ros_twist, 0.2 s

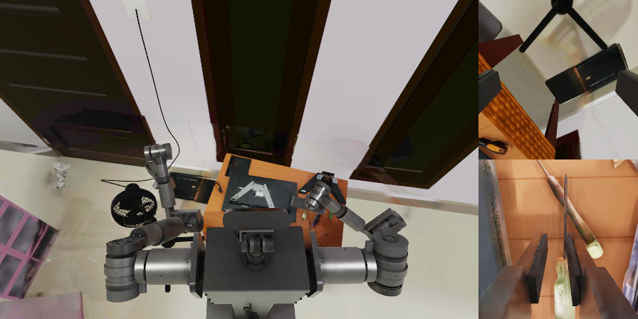R 384 -277 34, 36 -11 -93, -31 -95 0, 13. L 458 411 117, -1 -1 -100, 68 73 -2, 80. Camera -198 27 1380, 54 2 -84, 0 -100 -2

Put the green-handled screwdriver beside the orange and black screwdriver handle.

right_twist: {linear: {x: 0.002, y: 0.001, z: -0.005}, angular: {x: 0.00, y: 0.00, z: 0.00}}
right_gripper: {position: 0.014}
left_twist: {linear: {x: 0.000, y: 0.000, z: 0.000}, angular: {x: 0.00, y: 0.00, z: 0.00}}
left_gripper: {position: 0.080}
